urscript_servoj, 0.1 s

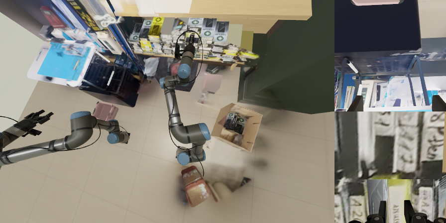R joints -67 -122 -54 -12 65 -87, 895 -262 629, 99 0 -11, 11 0 99, 26. L joints 31 -81 -68 -160 44 -40, 155 755 577, 83 1 -56, 1 100 3, 87. Camera 244 -306 1184, 17 17 -97, 23 -97 -13
servoj([-1.1670, -2.1287, -0.9366, -0.2107, 1.1428, -1.5177]) # right
rq_move(178) # right
servoj([0.5418, -1.4218, -1.1922, -2.7872, 0.7735, -0.6910]) # left
rq_move(2) # left

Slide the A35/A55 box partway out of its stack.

servoj([-1.1685, -2.1419, -0.9434, -0.1486, 1.1426, -1.5350]) # right
rq_move(180) # right
